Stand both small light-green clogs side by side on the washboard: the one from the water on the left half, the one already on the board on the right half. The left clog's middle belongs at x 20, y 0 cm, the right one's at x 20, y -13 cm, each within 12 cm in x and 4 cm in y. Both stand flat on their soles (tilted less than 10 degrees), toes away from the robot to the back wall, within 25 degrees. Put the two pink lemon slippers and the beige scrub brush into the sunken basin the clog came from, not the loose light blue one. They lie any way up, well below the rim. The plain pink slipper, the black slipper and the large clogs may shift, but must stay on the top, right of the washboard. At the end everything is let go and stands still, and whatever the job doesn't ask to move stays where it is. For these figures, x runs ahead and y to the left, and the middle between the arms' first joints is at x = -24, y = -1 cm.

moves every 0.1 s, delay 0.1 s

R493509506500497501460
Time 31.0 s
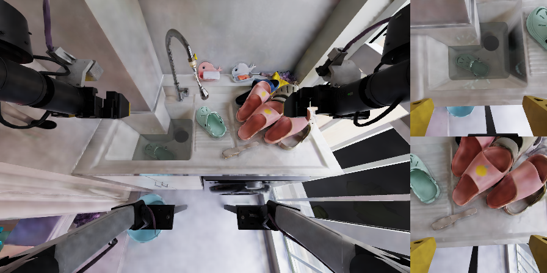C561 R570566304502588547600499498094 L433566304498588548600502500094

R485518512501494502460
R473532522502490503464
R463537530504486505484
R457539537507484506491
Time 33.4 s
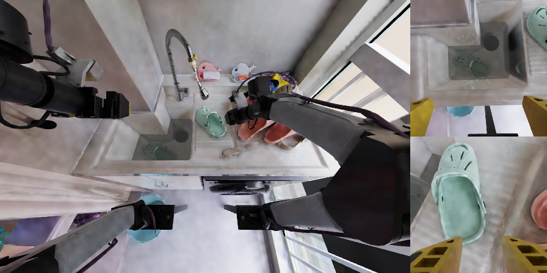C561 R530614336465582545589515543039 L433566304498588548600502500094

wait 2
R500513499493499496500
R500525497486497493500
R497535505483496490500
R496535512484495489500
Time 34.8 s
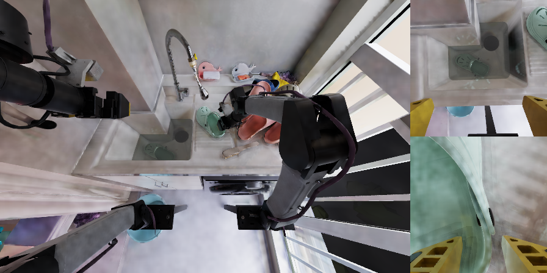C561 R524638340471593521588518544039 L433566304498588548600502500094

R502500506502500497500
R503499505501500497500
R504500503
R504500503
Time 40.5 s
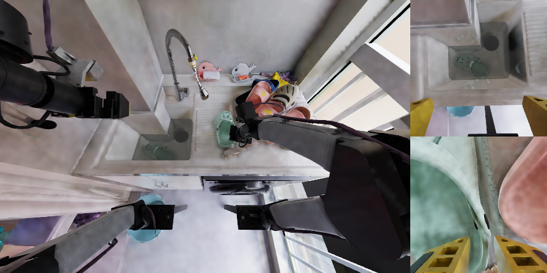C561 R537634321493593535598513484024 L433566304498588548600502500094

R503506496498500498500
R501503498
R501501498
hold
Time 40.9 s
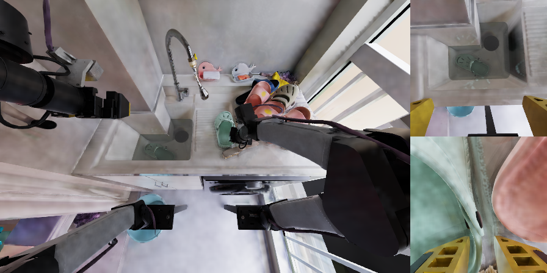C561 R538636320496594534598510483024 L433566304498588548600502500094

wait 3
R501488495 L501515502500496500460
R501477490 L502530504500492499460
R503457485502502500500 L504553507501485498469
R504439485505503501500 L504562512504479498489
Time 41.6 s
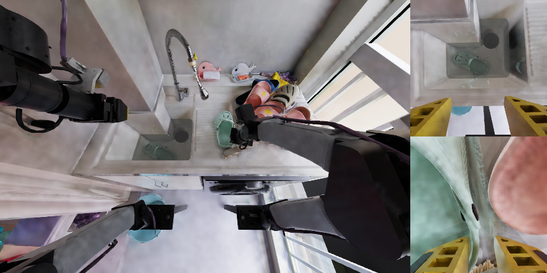C561 R539634317496595531598509483024 L434574304498589545600501502053

R507437492513510502519 L503567517507475499494
R511444500520516503519 L500566523509472499500
R515461505524521503510 L498566527511470499500
R517474509525524504500 L498565528512469499500
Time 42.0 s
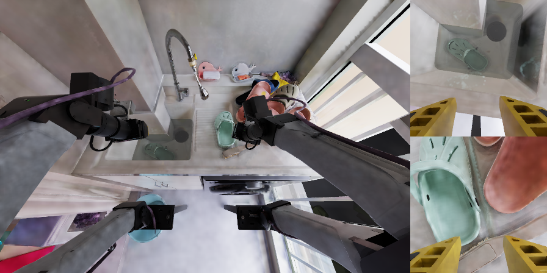C561 R541617315498589545596514476043 L437600305492591540598500521045

R517478516528526505500 L499567529512469499500
R517473523532527505500 L499569530511469499500
R517468527536528506500 L498570530512468499500
R518463529538528506500 L498569530514468500500
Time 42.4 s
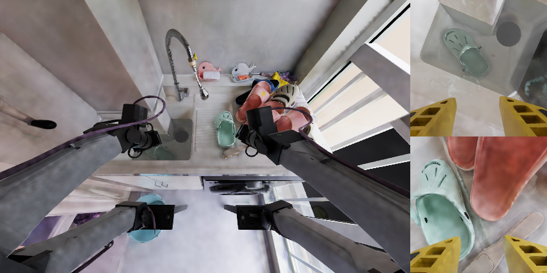C561 R546616315509579561589522459043 L439626309482591537589499545045

R518462528537527506500 L499569531515468500500
R518461527537526506500 L499569531516468500500
R515463523532522506500 L498566532517469500500
R512466518527518505500 L498564530518470500500
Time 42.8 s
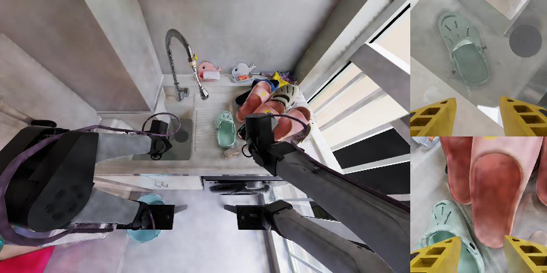C561 R551611320524560577578536448043 L440653314472590534574498567045

R508473513520513504500 L498547526517475501500
R505480509514508503500 L498532526515479501500
R503486506509505502500 L497512520512485501500
R502489505507503502500 L495503514509490502500
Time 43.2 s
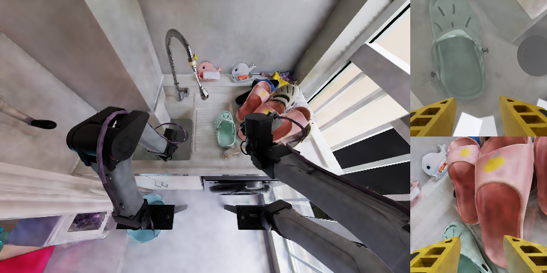C561 R553607323531548582571546447043 L441671319465587536559490580045

R501491504505503501500 L495499506505494502500
R501492503505502501500 L495500501502496503500
R500493502504502501500 L495501497500497503500
R500494502 L495502496499498503500
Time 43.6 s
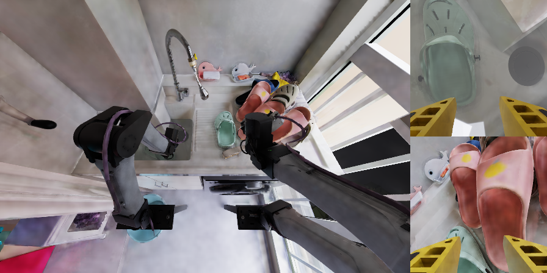C561 R553605324532545583569548447043 L441670322464584540554484582045

R499497501 L496502496498498503500
L497502496498499502500
L498502497
L499501498
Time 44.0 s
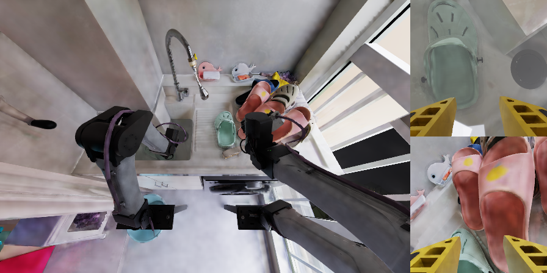C561 R553604324533543584569550447043 L440671322462584539553485583045

L499501498
hold
hold
hold
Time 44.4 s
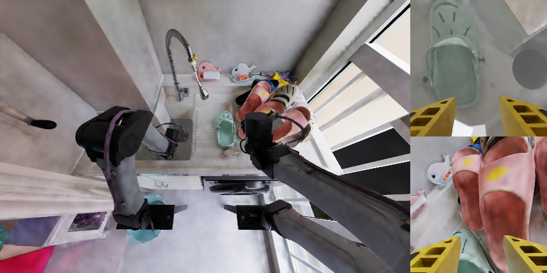C561 R553604324533543584569550447043 L439671321461584538553486584045

hold
hold
L502514504496503494500
L503528507493505488500
L499540512491505485500
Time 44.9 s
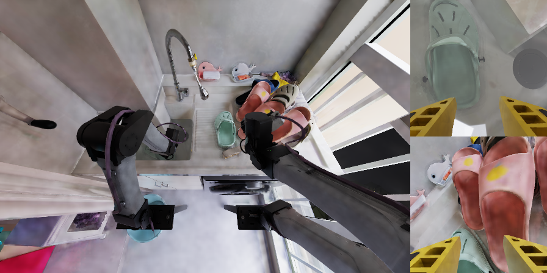C561 R553604324533543584569550447043 L440673322462585537553487584045

L495545513491504483500
L497542514494504486500
L500538513496505490500
L503531510498505493500
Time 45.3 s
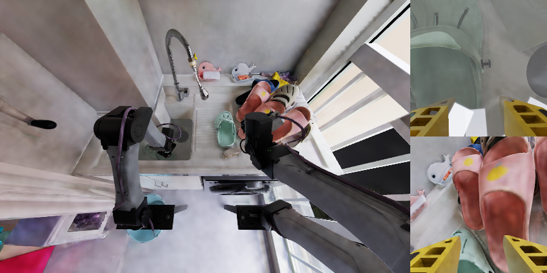C561 R553604324533543584569550447043 L435686326472592529551489585045

L502525509500504495500
L502519508501504496500
L500515508502503496500
L501510507502502497500
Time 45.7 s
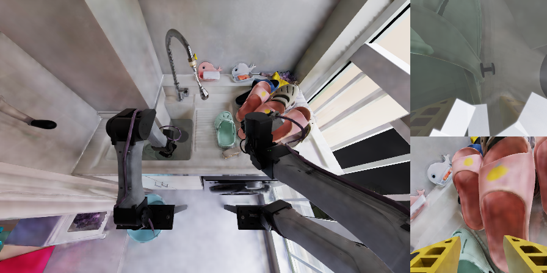C561 R553604324533543584569550447043 L435695327475593527553490584045

L502507506502502497500
L503503505502502497500
L503502504501502497500
L503501502501502497500
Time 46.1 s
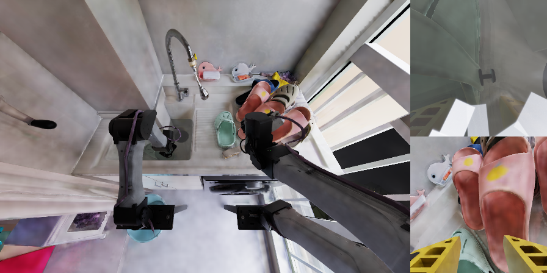C561 R553604324533543584569550447043 L435697328476593527553489584045

L503501502501502497500
L503502500501502497460
L503502500500502497460
L502502500500501498476
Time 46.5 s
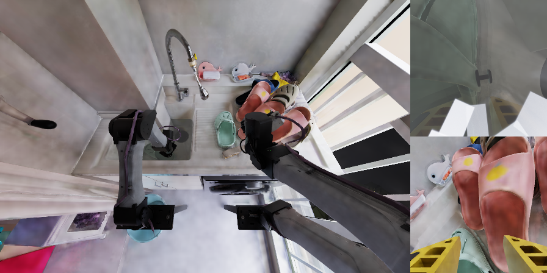C561 R553604324533543584569550447043 L435697329477593528553488584016

L502501500500501499494
L502501500500501499495
L502501500500501499495
L502501500
L501490498
L501479496
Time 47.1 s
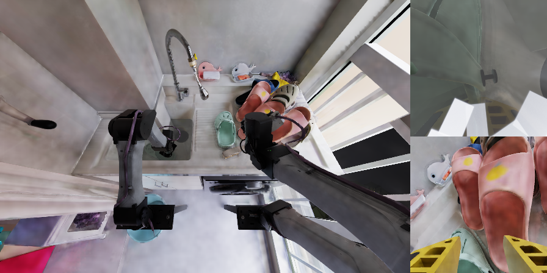C561 R553604324533544584569550447043 L435697329477593528553488584006

L501463493
L501448493
L498446498
L496453499
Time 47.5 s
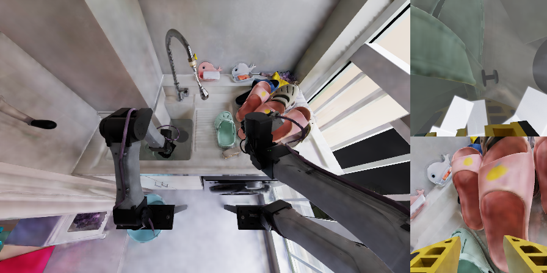C561 R553604324533544584569550447043 L436689326481594528554486583006

L496471500
L496483497
L496489497
L496488500
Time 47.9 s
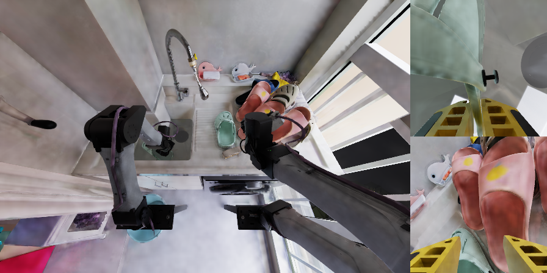C561 R553604324533543584569550447043 L436683326481594528555487583006

L496487502502498502495
L496487504502498502495
L496488504502498502495
L496490505502498502495
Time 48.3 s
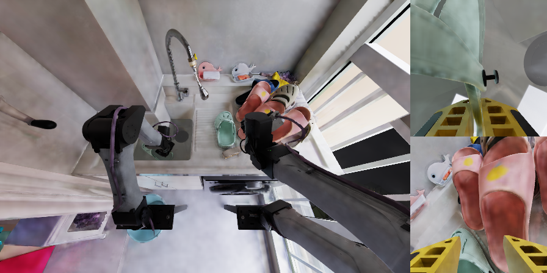C561 R553604324533543584569550447043 L436682325481594527555487583006

L496494503502498502495
L496498501
L497500500
hold
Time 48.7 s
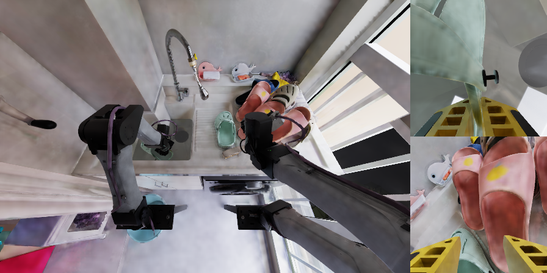C561 R553604324533543584569550447043 L436680326480594529554487583006

hold
hold
hold
hold
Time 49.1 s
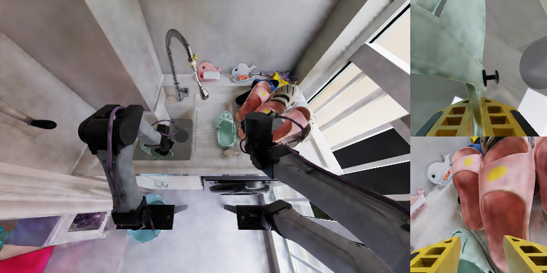C561 R553604324533543584569550447043 L435680326479593528554487583006

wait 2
L509488499500503500495
L517476497499506501495
L530455494499511501495
L541439494499515501495
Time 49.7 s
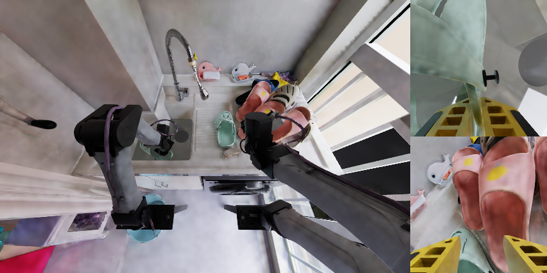C561 R553604324533543584569550447043 L437676325479593529555487582006

L547433490498518501495
L547434484495519502495
L547440478492521503495
L547442477491524504495
